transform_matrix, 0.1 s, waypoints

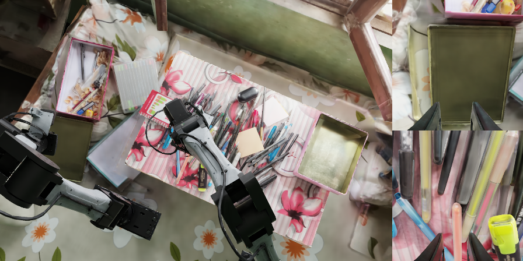R 258 128 59, 0 0 -100, 0 -100 0, 22. L 104 565 27, 26 26 -93, 27 -95 -19, 27. Camera 111 49 1126, 18 8 -98, 40 -92 0
right matrix: 1.000 0.003 -0.003 0.258 0.003 -1.000 0.003 0.128 -0.003 -0.003 -1.000 0.059; gripper: 0.022
left matrix: 0.928 0.266 0.261 0.104 0.198 -0.946 0.258 0.565 0.315 -0.188 -0.930 0.027; gripper: 0.027

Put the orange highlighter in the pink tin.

right matrix: 1.000 0.006 -0.016 0.256 0.006 -1.000 -0.010 0.126 -0.016 0.010 -1.000 0.056; gripper: 0.021
left matrix: 0.935 0.241 0.262 0.093 0.157 -0.940 0.303 0.578 0.319 -0.242 -0.916 0.020; gripper: 0.028
